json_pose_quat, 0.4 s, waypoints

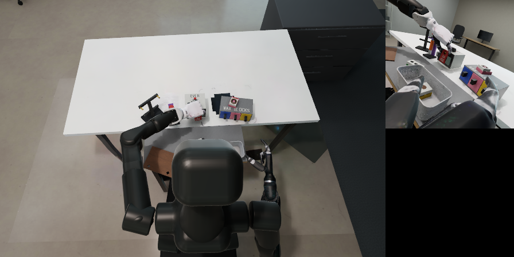R 321 -265 153, 70 71 -1, 68 -67 30, 92, tips 1 72 171, 2 176 175, -12 94 122, -29 102 125, -45 106 121. L 565 -6 92, 43 -2 -90, 20 -97 12, 39, tips -3 101 159, -3 164 162, 11 110 106, 31 106 108, 49 108 108. Camera -92 20 1174, 46 0 -89, -2 -100 -1
{"right": {"position": [0.321, -0.265, 0.153], "rotation": [0.169, -0.607, -0.370, -0.683], "gripper": 0.092, "thumb": [0.001, 0.072, 0.171], "index": [0.002, 0.176, 0.175], "middle": [-0.012, 0.094, 0.122], "ring": [-0.029, 0.102, 0.125], "little": [-0.045, 0.106, 0.121]}, "left": {"position": [0.565, -0.006, 0.092], "rotation": [0.037, 0.969, 0.112, 0.217], "gripper": 0.039, "thumb": [-0.003, 0.101, 0.159], "index": [-0.003, 0.164, 0.162], "middle": [0.011, 0.110, 0.106], "ring": [0.031, 0.106, 0.108], "little": [0.049, 0.108, 0.108]}}

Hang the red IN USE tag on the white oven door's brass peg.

{"left": {"position": [0.577, -0.007, 0.087], "rotation": [0.035, 0.970, 0.109, 0.214], "gripper": 0.000, "thumb": [-0.003, 0.100, 0.159]}}
